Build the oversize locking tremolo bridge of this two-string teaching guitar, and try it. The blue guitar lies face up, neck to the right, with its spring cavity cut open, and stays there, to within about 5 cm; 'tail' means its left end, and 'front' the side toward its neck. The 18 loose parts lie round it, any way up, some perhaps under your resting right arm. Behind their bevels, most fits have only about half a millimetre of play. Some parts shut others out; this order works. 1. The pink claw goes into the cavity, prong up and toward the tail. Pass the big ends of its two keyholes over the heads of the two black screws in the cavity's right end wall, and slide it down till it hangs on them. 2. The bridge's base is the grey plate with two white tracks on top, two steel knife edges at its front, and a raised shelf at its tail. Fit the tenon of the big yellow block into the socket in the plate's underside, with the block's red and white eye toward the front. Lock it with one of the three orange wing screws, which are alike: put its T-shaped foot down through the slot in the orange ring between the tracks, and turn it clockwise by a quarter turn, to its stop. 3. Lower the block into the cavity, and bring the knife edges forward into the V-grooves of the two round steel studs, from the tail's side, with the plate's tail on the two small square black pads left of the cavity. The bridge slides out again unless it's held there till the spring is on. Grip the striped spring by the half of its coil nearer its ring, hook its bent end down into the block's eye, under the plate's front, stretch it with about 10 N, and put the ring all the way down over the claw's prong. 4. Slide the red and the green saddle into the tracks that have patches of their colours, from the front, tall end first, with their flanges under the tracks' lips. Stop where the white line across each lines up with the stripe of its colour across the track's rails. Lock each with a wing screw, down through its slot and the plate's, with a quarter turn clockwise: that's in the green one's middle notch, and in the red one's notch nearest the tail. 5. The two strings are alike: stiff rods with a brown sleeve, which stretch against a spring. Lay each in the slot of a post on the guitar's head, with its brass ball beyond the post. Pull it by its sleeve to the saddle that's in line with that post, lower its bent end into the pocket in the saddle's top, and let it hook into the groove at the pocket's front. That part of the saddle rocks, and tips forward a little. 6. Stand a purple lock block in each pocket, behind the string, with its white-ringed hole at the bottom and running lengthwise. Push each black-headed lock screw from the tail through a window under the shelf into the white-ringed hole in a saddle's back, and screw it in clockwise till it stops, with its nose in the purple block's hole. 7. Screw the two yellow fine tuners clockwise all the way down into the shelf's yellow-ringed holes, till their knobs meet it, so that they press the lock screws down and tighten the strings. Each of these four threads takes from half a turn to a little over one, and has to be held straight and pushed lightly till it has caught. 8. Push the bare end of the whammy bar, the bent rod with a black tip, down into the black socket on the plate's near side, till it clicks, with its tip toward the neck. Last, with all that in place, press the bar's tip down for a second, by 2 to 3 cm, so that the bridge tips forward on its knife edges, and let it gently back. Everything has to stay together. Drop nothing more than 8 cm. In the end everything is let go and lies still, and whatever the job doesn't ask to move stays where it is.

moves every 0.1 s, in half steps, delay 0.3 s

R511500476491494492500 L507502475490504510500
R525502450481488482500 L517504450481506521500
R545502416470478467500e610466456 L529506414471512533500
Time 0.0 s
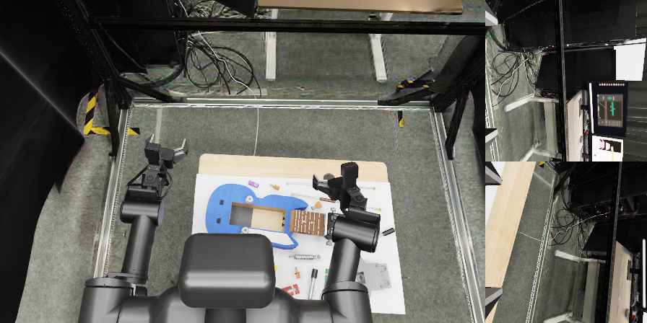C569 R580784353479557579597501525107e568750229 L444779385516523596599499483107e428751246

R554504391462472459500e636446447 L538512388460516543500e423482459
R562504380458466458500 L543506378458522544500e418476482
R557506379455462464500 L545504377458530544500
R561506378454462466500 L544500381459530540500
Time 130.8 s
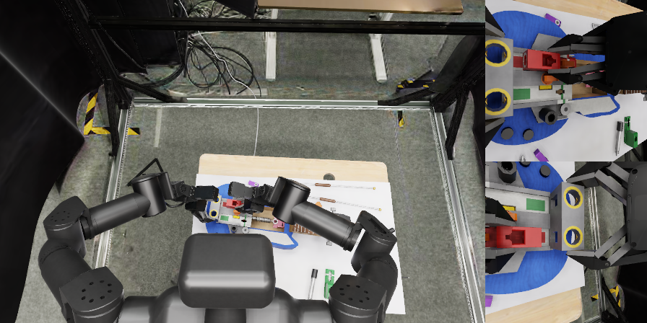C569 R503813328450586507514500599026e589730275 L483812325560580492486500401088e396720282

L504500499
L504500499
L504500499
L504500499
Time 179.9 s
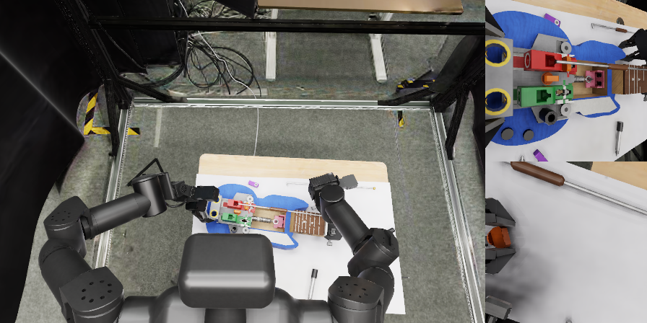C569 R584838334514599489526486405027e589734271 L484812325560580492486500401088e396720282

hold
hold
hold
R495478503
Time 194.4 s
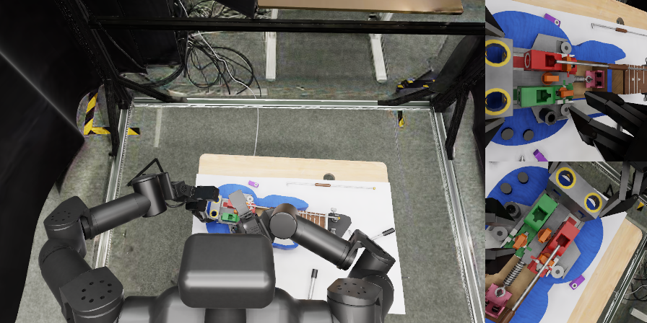C569 R509806311486596525580496559023e588735268 L484812325560580492486500401088e396720282

R510510521498420500500
R510516510500432500500e513424562
R512518509502442500500e509438545
R511522506502472498500
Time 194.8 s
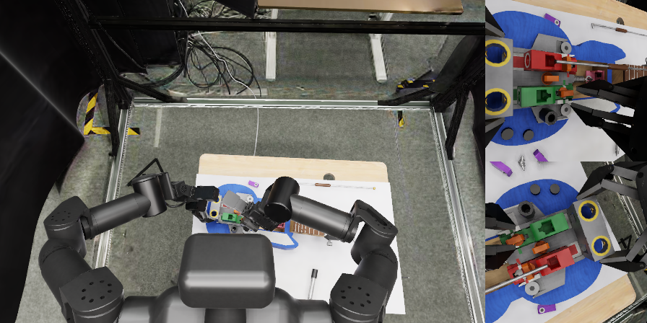C569 R509808313476597510538500592019e589724283 L484812325560580492486500401088e396720282

R503528503500494498500
R492532498
R489532496
R493520494
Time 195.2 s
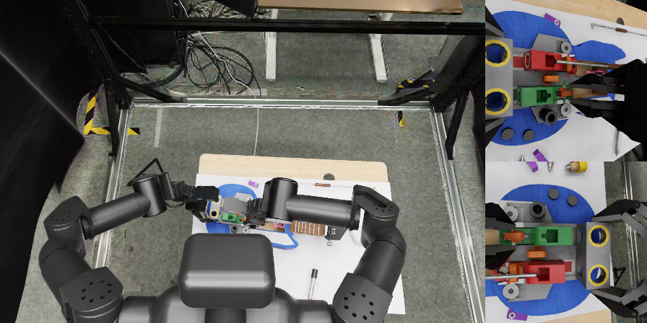C569 R511812315474596505514499599019e589716289 L484812325560580492486500401088e396720282

R497508495
R498504498
R497504497
R497502495
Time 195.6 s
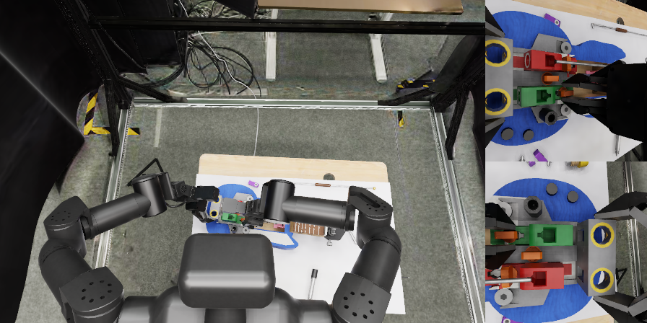C569 R510815315474596504514499599019e588717289 L484812325560580492486500401088e396720282

R499502496
hold
hold
hold
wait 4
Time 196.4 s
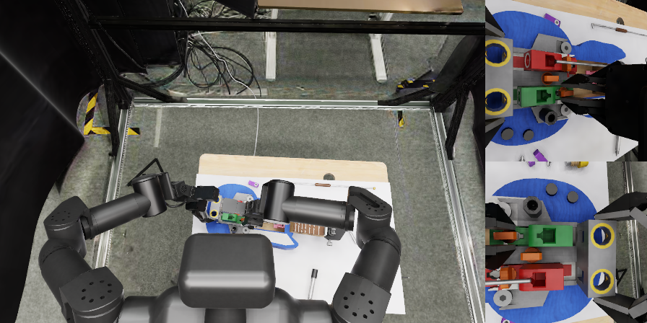C569 R509816315474596504514500599019e587717289 L484812325560580492486500401088e396720282

R500500500500500500495
R500500500500500500495
R500500500500500500491
R500500500500500500493
R500500500500500500494
R500500500500500500495
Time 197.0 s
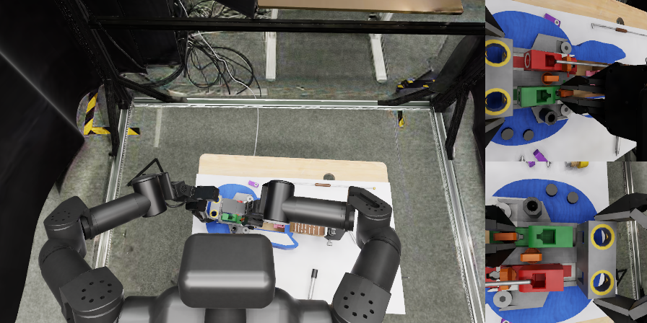C569 R509816315474596504514500599012e587718289 L484812325560580492486500401088e396720282

R500500500500500500495
R500500502500500500495
R496500501500506500505
R492500500500512500500
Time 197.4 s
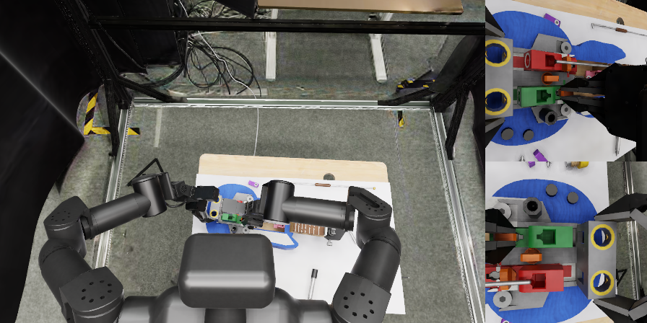C569 R509816315474596504514500599009e587718289 L484812325560580492486500401088e396720282

R493500496500518500500
R493500494500522500500
R495500495500518500500
R497500495500512502500
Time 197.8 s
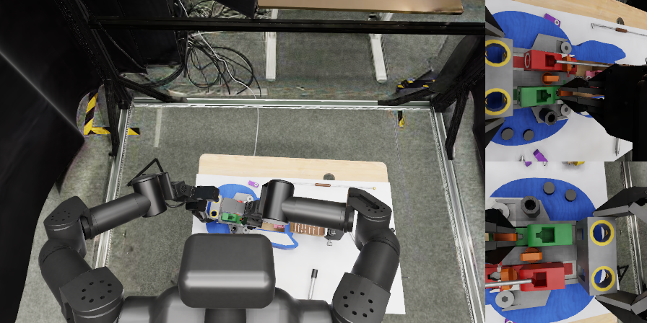C569 R509816314475597506522499598009e587720288 L484812325560580492486500401088e396720282

R499500496498510502500
R503500497498510502500
R505500497500508500500
R507500497500510500500
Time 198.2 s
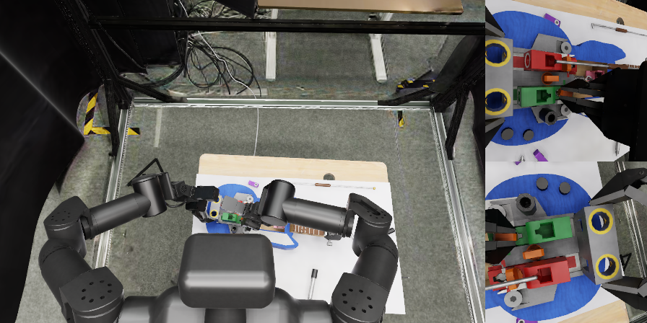C569 R509816314475596509532499595009e587723285 L484812325560580492486500401088e396720282

R505502495498518500500
R505502495498526500500
R503502497496540499500
R502502498496552499500
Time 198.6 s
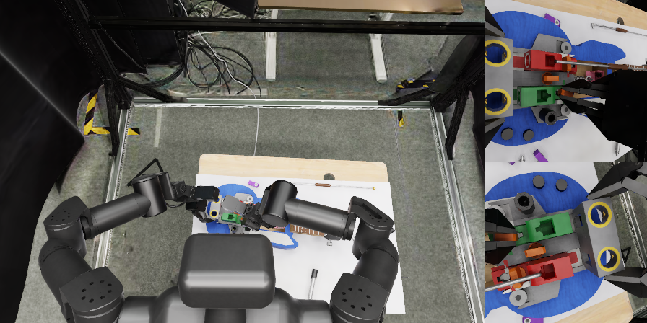C569 R509816314476596512541499591009e587726282 L484812325560580492486500401088e396720282

R500502500498564502500
R498502502498572502500e469566414
R500500500500500500500
R500500500500500500505
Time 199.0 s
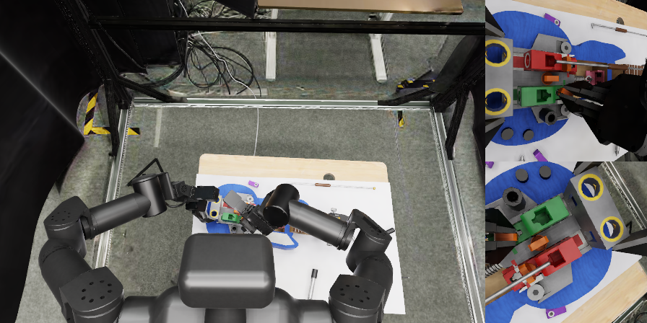C569 R509816314482596519571499571010e585733274 L484812325560580492486500401088e396720282

R503496503501516496500
R498500500500510502500
R497500503499510504505
R496500507497516503500
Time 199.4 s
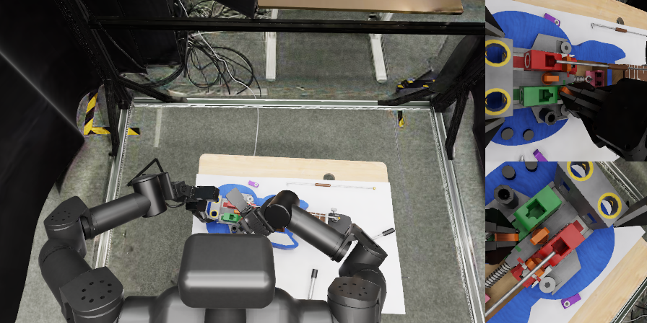C569 R510816314485597521578498563009e583738268 L484812325560580492486500401088e396720282

R495500505497550503500
R500500500500500500500
R500500500500500500505
R503494503500514498500
